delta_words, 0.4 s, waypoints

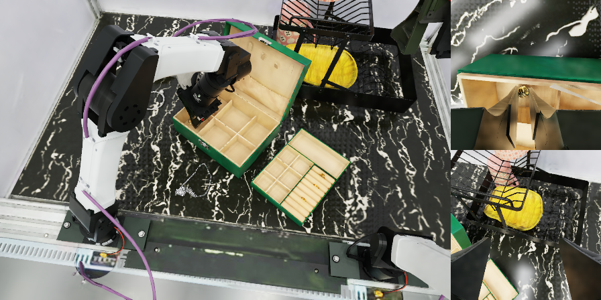R 338 338 420, -10 34 93, 100 3 9, 84. L -82 654 445, -47 87 15, 63 21 74, 12. Camera 679, 0 88 48, 100 0 0

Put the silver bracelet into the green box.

R right 0 L left 5 up 6 away 1 tipaway 1 cw 1 tipleft 2 open 10
